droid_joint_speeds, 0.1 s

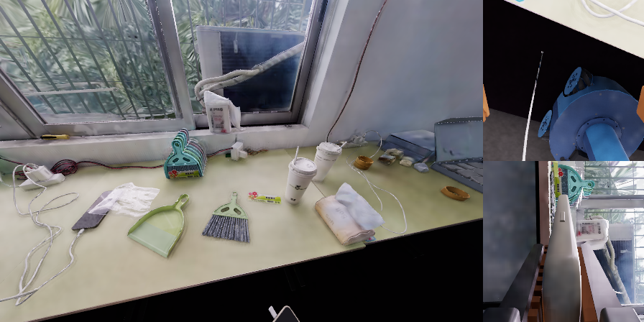R joints -71 42 -113 -132 69 25, 281 -132 9, 81 59 7, -5 -4 100, 10. L joints -92 -6 -114 73 -128 125, 356 495 176, 9 -3 -100, 51 -86 7, 68. Base. Camera 358 2 458, 81 -1 -59, -1 -100 1

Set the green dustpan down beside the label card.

[-0.13, 0.54, 0.09, -0.19, -0.66, -0.19, 1.00, 0.00, 0.00, 0.00, 0.00, 0.00, 0.00, 0.00, 0.000, 0.000, 0.00]
